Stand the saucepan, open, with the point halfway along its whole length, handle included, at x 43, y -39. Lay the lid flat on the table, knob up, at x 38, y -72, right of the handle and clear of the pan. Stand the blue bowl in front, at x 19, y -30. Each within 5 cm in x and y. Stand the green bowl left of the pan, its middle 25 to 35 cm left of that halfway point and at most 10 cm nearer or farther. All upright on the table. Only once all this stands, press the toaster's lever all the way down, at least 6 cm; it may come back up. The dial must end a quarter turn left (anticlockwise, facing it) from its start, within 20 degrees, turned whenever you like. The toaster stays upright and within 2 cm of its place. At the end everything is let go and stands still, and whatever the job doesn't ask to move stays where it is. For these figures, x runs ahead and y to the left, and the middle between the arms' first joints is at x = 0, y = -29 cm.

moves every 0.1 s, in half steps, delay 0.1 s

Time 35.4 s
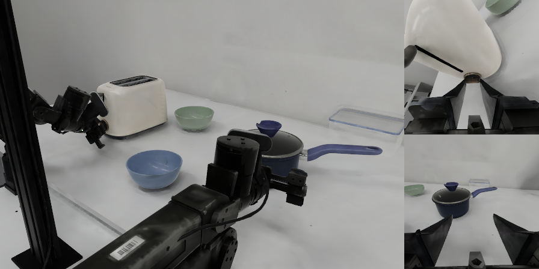C523 R533581399556518581583495444088 L419598501524542588554569452031

L500500500480500475490
L500500500472500469490
L502500499470500467490
L502500499470500467490
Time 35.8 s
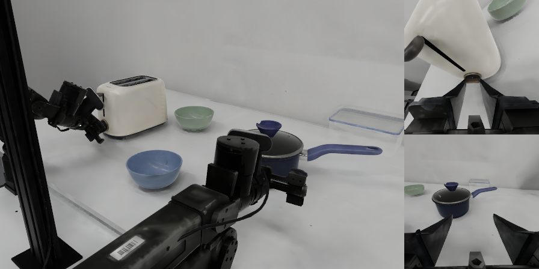C523 R533581399556518581583495444088 L419598501532550581565550443031

L503502497472500466490
L503502497472500466490
L503500497469500466490
L503500497469500466490
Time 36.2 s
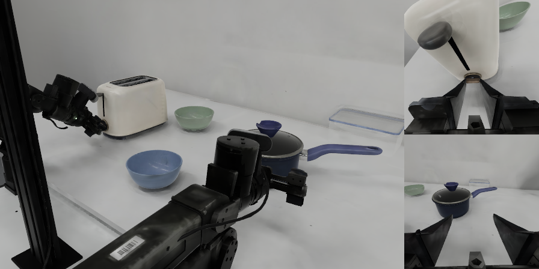C523 R533581399556518581583495444088 L419598501543555571573524437031

L503502497469500466490
L503502497471500465490
L505500496471500465490
L506500498470500467490
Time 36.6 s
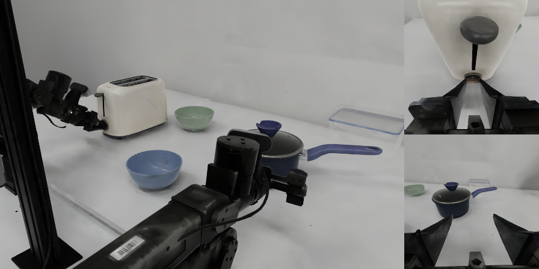C523 R533581399556518581583495444088 L419597501555557561576495435031

L506500498470500467490
L503500497471500465490
L503500497471500465490
L505500496471500465490
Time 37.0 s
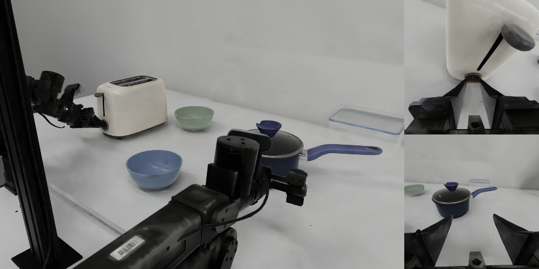C523 R533581399556518581583495444088 L419597501567554551572467439031

L505500496469500466490
L503500497469500466490
L503500497469500466490
L503500497469500466490
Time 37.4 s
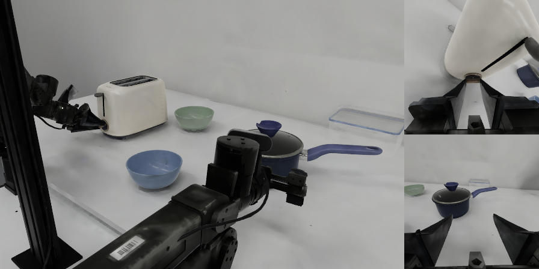C523 R533581399556518581583495444088 L419597501578546542562442447031

L504500499470500467490
L504500499481500480490
L503500497491500492490
hold
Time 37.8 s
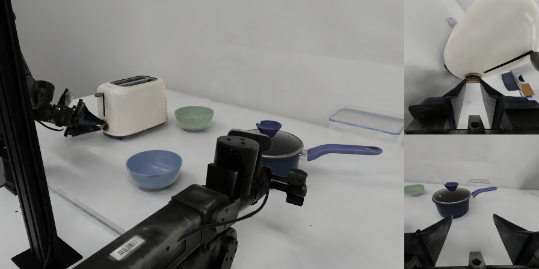C523 R533581399556518581583495444088 L419597501584539537553428456031

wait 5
R499492527492502506500 L500500497497500500540
R501484554483502514500 L500500497497500500540
R506466567483506514500 L489492493500500500540
R510460569484510516500 L479482494504500502532
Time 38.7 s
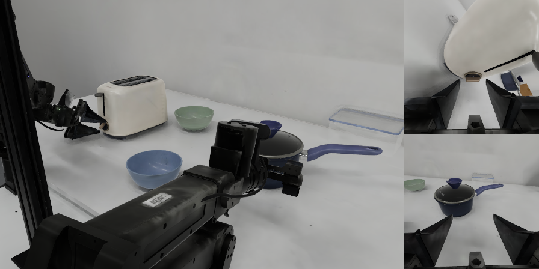C523 R532580407553531579584495446088 L419597501584540536553426458071

R508468569481508518500 L473468483508502506517
R506476567478508521500 L470458476509502511507
R502482566475508520500 L484452474511502520500
R501484564474508522500 L500452474513502525500
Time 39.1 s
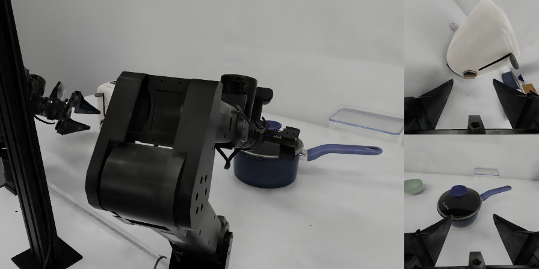C523 R532574421550548572583497444088 L414589498581544539559433455087

R500484562475508520500 L508454481517500533500
R500486562475506520500 L507454486516498536500
R500488562475506520500 L502454490515496537500
R500488562473506520500 L498456494515494537500
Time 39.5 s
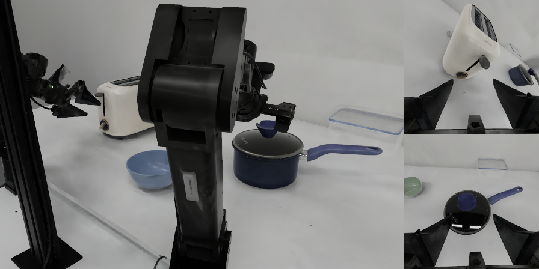C523 R533569435546564562581498442088 L416579495570556545571453447087

R497496537483502514500 L497456500516494538500
R496506508491502508500 L495454504518494537500
R497508497 L495456512518494534500
L496462517514494530500
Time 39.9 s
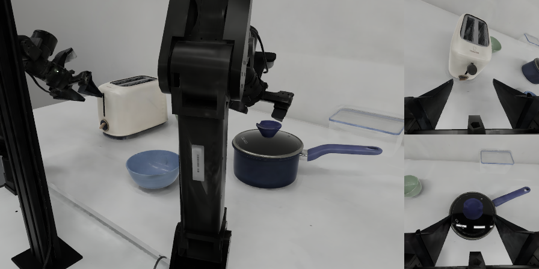C523 R532568439542571556581499441088 L417570495554566553580480444087

L497470518512494524500
L496482511509496514500
L498484510507496512500
L502482512506498511500
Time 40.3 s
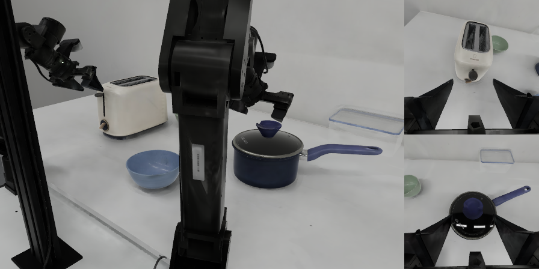C523 R532569439542571556580499441088 L417567497547568556582490444087

L501480514508496509500
L500484513508496509500
L500484510508498509500
L500482510505498509500
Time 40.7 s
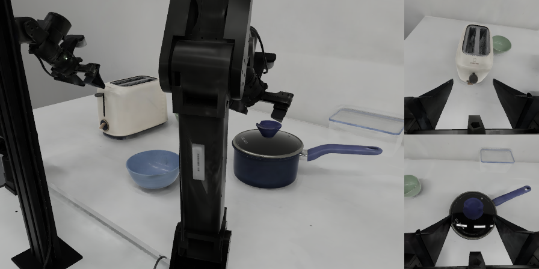C523 R532569439542571556580499441088 L417564499541569559583497445087

L500484510506498508500
L498490507504498505500
L498494504
L500494503
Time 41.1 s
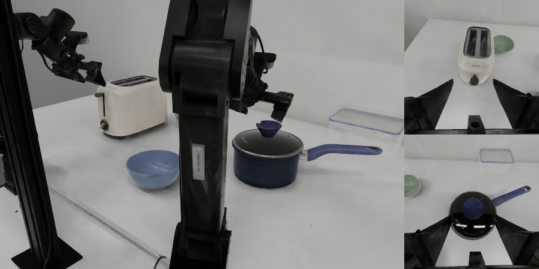C523 R532569439542571556580499440088 L417563500539570560584501445087

L500494503
L500494503
L500496503
L500496503
L500496503
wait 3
R510518510500500500492
R520532518500500500492
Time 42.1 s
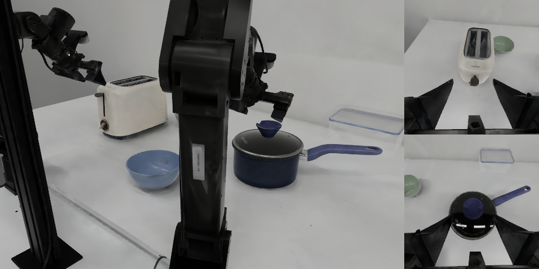C523 R533570440543572555580499440083 L418562500539569561584501446087

R522538521500498500495
R513522515
R508514516
R508516516
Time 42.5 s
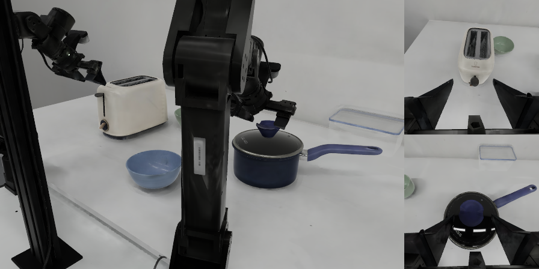C523 R536574443543571555580499439081 L418562500539569561584501446087

R509518514
R507514512
R506512511
R506514511
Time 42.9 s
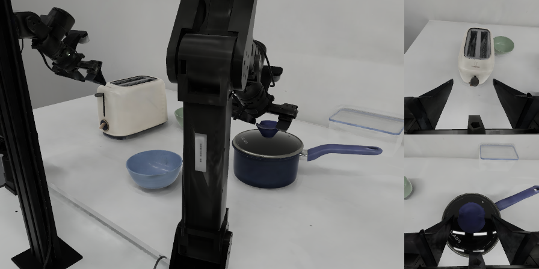C523 R538577445543572555580499439081 L418562500539569561584501446087

R506514511
R506514511
R504508507
R501504504
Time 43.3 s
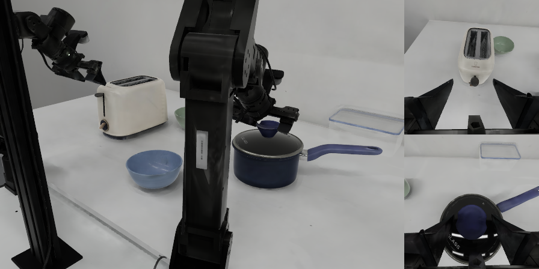C523 R539579446543572555580499439081 L418562500539569561584501446087

hold
hold
hold
hold
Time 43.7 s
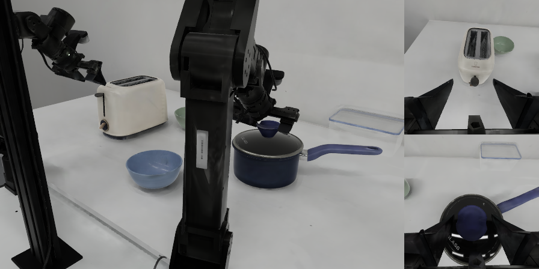C523 R539579447542571556580499440081 L418562500539569561584501446087

hold
hold
hold
R499502498500500500460
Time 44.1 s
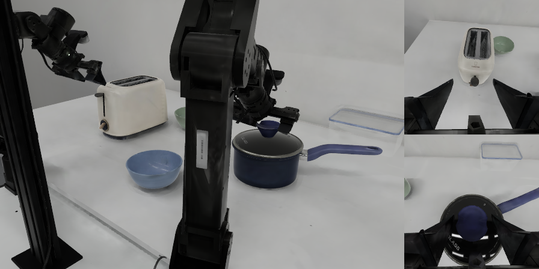C523 R539579447542571556580499440081 L418562500539569561584501446087

R500500500500500500460
R500500500500500500460
R500498500500502500460
R500498500502502499460
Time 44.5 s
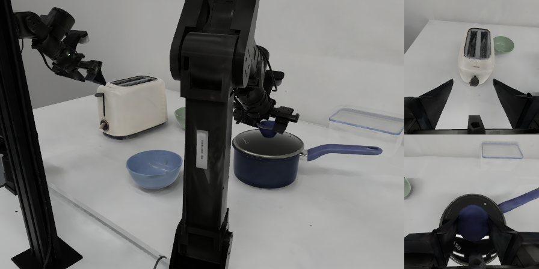C523 R539580447542572556580500440057 L418562500539569561584501446087

R502498499499502498460
R502474499
R502450499
R506442495
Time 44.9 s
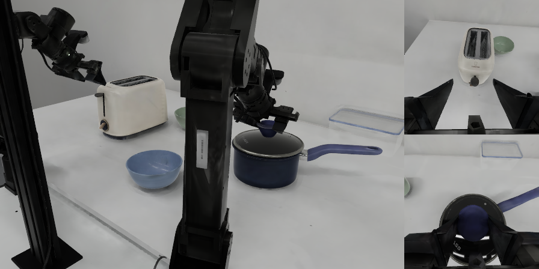C523 R538578446541574554580498440057 L418562500539569561584501446087

R512442493506500498490
R511464494506500498490
R506480501
R499486506
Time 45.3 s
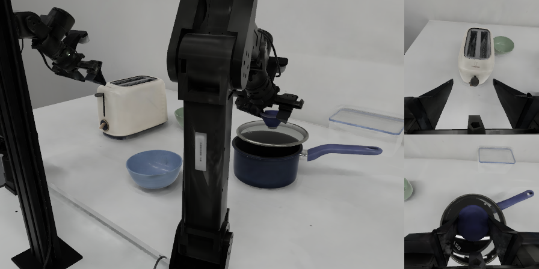C523 R540572444542573554580498440057 L418562500539569561584501446087

R501486507
R502486506
R502488506
R502490506
R501492504
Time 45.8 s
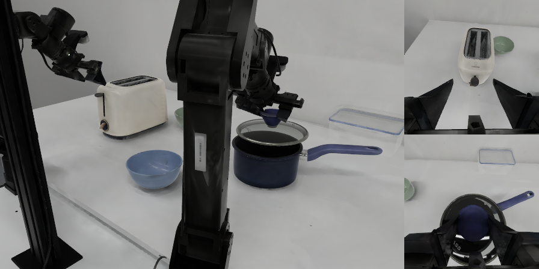C523 R540571445542572555580499440057 L418562500539569561584501446087

R500496503
hold
hold
hold
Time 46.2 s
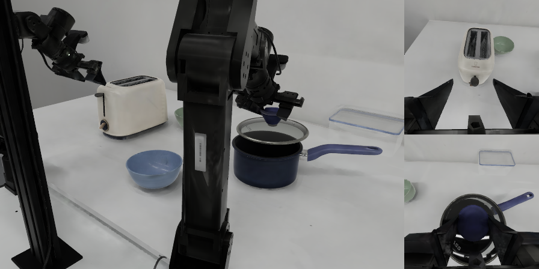C523 R540570445542571556580499440057 L418562500539569561584501446087

R515492477
R531486456
R543492439
R540506436
R534514438
